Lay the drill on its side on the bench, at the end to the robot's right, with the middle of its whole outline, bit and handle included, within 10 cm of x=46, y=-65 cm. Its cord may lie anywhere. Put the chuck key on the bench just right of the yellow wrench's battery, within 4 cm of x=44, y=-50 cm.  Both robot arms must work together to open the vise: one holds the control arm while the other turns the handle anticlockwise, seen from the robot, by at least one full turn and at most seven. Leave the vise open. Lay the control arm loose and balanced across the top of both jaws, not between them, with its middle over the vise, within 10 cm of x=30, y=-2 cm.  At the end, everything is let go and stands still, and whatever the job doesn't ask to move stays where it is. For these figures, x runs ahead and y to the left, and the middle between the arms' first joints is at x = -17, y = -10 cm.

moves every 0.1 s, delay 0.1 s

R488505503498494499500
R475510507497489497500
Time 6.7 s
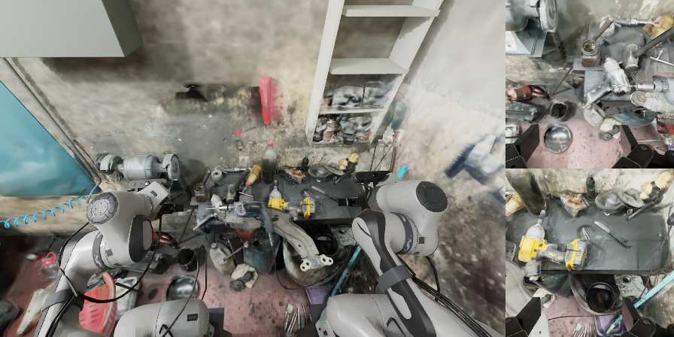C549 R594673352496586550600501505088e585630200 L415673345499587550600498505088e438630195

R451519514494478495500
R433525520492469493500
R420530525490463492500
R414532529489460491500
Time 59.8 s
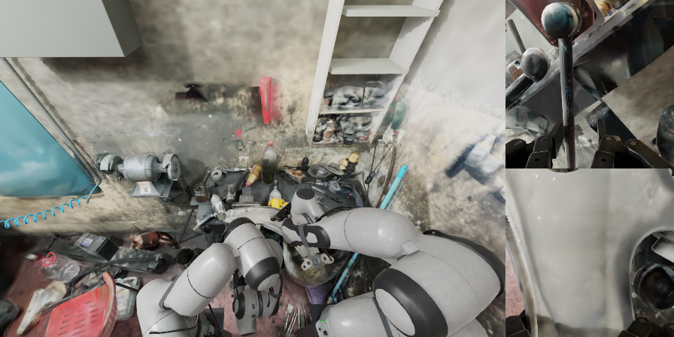C549 R549746345502600493573503568085e580602266 L473786340481523595580559502041e496653298

R489472541508503503500 L496462466498488493500
R489472541508503503500 L490443476495478484500
R489472541508503503500 L484420495492467475500
R489472541508503503500 L480404511488460469500
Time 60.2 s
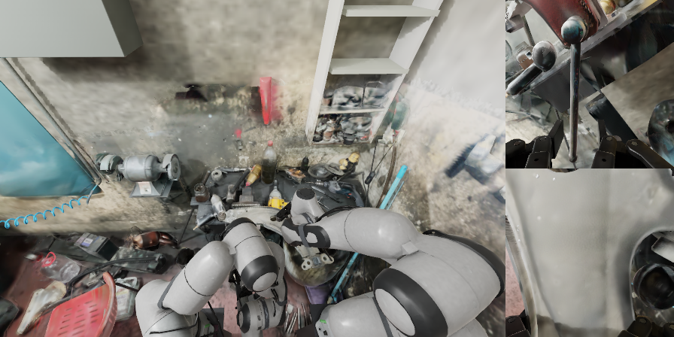C549 R549746345502600493573503568085e580602266 L476781327473528592585553509042e492646296

R489472541508503503500 L474394525487457465500
R489472541508503503500 L472386534489457463500e352372382
R489472541508503503500 L475378544492457460500e356398349
R489472541508503503500 L480372547495456457500e366427332
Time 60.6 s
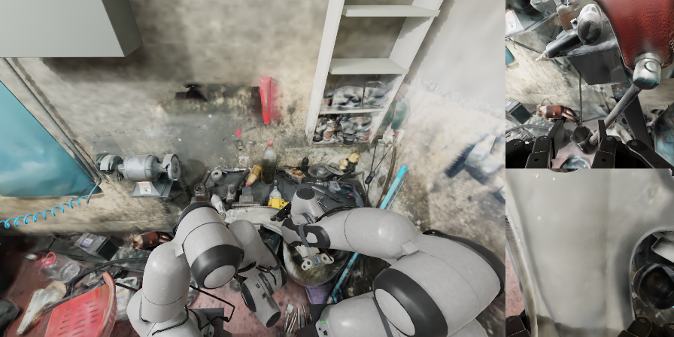C549 R549746345502600493573503568085e580602266 L468766327448552568585535539042e467618289

R489472541508503503500 L484368549496454453500e375453332
R489472541508503503500 L484365552497453450500e387475344
R489472541508503503500 L487372558498453448500e408490374
R489472541508503503500 L490384559499456449500
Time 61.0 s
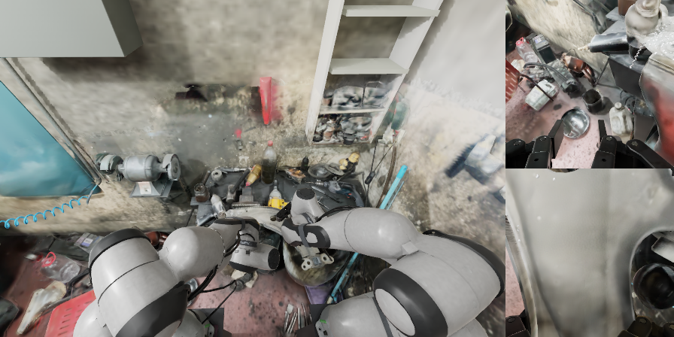C549 R549746345502600493573503568085e580602266 L461742337443575533564516575042e443603263

R489472541508503503500 L495418558497460453500
R489472541508503503500 L500457556492461458500
R489472541508503503500 L506490559488463462500
R489472541508503503500 L510508566485464465500
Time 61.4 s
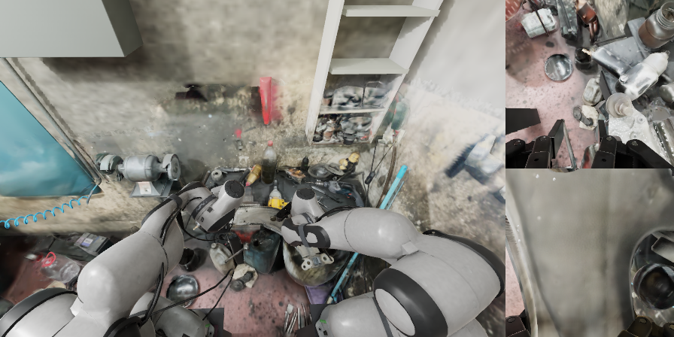C549 R549746345502600493573503568085e580602266 L456714356474595515526492596042e429602246

R489472541508503503500 L512522557488474475500
R489472541508503503500 L511529546492484484500
R489472541508503503500 L512533529496493491500
R489472541508503503500 L513532516499497494500
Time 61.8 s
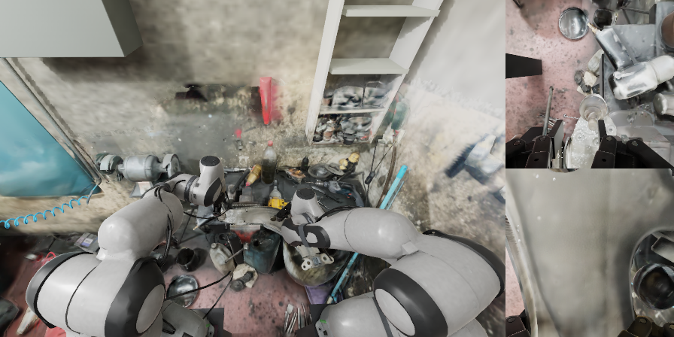C549 R549746345502600493573503568085e580602266 L455720370495600500498500600042e432602263

R489472541508503503500 L511525509500499495500
R489472541508503503500 L509519505501500495500
R489472541508503503500 L508515504502500495500
R489472541508503503500 L507513503502500496500
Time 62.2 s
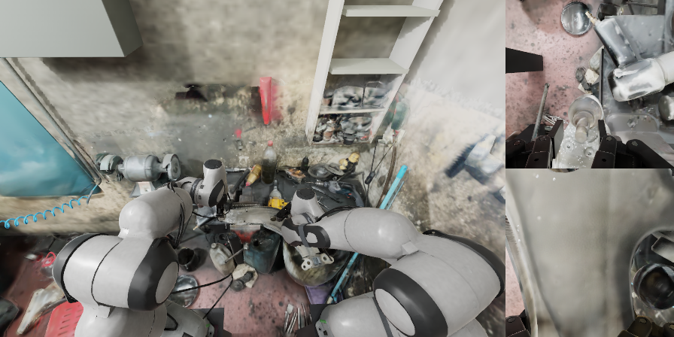C549 R549746345502600493573503568085e580602266 L456729372496600498496502600042e435603272

R489472541508503503500 L506509501502501496500
R489472541508503503500 L506504500502501496500
R489472541508503503500 L506500500502501496500
R489472541508503503500 L506497500502500496500
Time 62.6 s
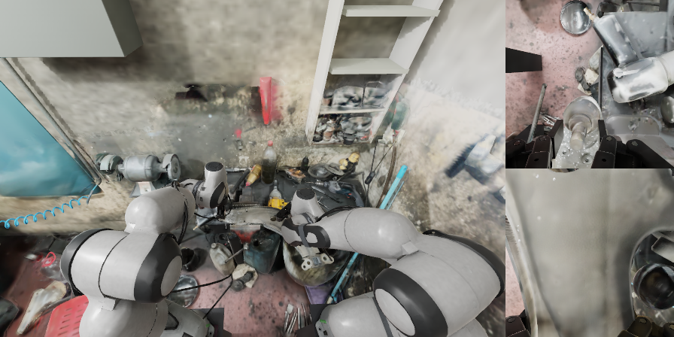C549 R549746345502600493573503568085e580602266 L457732373496600498496502600042e436604275

R489472541508503503500 L506497500502500496500
R489472541508503503500 L506497500502500496500
R489472541508503503500 L505497499502501496500
R489472541508503503500 L502497498501501497500
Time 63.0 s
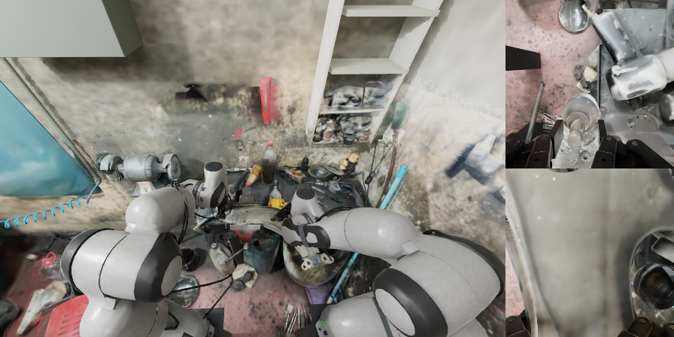C549 R549746345502600493573503568085e580602266 L458732373498600499496501600042e436604275

R489472541508503503500 L500497497
R489472541508503503500 L499496498
R489472541508503503500 L500497498
R489472541508503503500 L500498499
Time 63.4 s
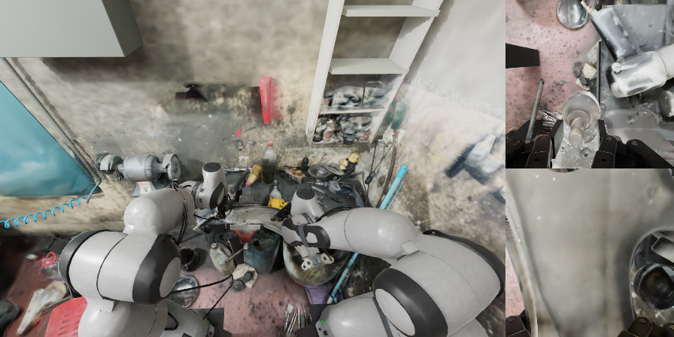C549 R549746345502600493573503568085e580602266 L458732373500600500497500600042e435603274

R489472541508503503500
R489472541508503503500
R489472541508503503500
R489472541508503503500
R489471541508503503500 L500501501500500500467
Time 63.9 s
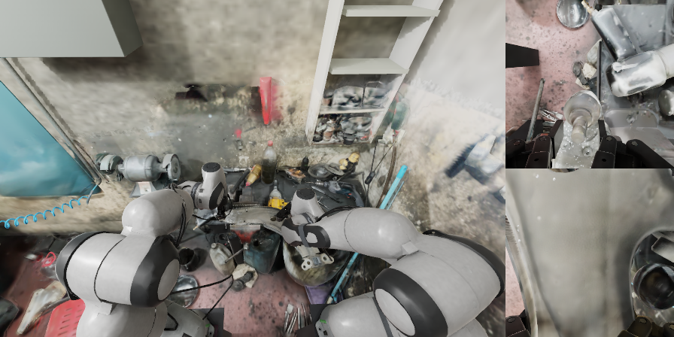C549 R549746345502600493573503568085e580602266 L458731373500600500497500600042e435603273

R489471541508503503500 L500500501500500500467
R489471541508503503500 L500501501500500500470
R489472541508503503500 L500501501500500500480
R491472532508503503500 L501497502500500501490
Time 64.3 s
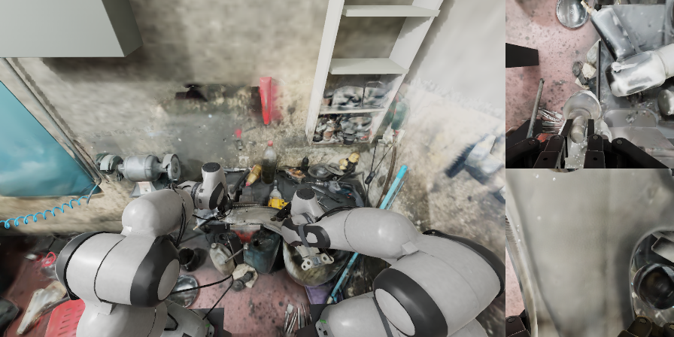C549 R549746345502600493573503568085e580602266 L458731373500600500497500600020e435603273

R492473522508503503500 L503494504500499501490
R493474515508503503500 L504490506500499501490
R495475507508503503500 L505487508
R495475505507503503500 L506485509
R496474502507503503500 L506483510
R496472502506503502500 L506481510
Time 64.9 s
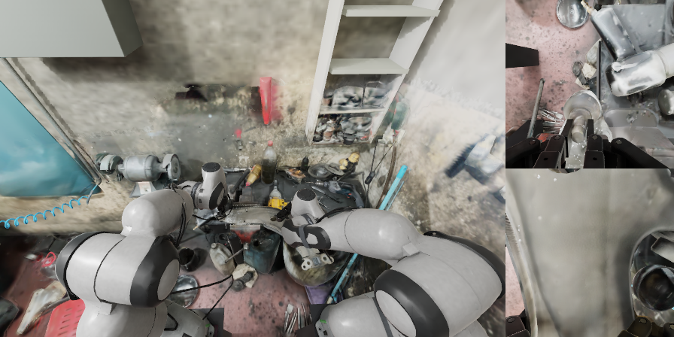C549 R549746345502600494573503568085e580602266 L458731373500600500497500600018e435603273

R496470502505503502500 L506479511500499500492
R496468502505503502500 L506477510500499500492
R496466503505503502500 L506475509500499500492
R496465504505503502500 L505474508
